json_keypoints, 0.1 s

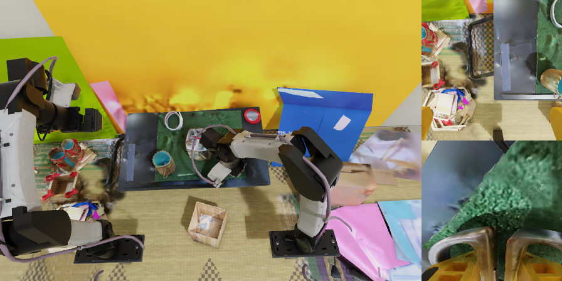R 273 -102 212, 28 -16 -94, 70 71 9, 26. L 273 348 481, 44 -3 -90, 0 -100 3, 94. Camera -153 -20 1021, 56 0 -83, -2 -100 -1
{"right": {"points": [239.4, -82.3, 325.3, 257.3, -118.2, 209.9, 289.5, -85.8, 213.9]}, "left": {"points": [219.7, 351.3, 589.2, 272.5, 291.0, 483.2, 272.6, 405.0, 479.8]}}

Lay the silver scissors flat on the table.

{"right": {"points": [238.9, -91.7, 320.0, 264.6, -122.0, 206.4, 278.7, -107.8, 207.5]}, "left": {"points": [219.7, 351.3, 589.3, 272.6, 291.0, 483.3, 272.7, 405.0, 479.9]}}
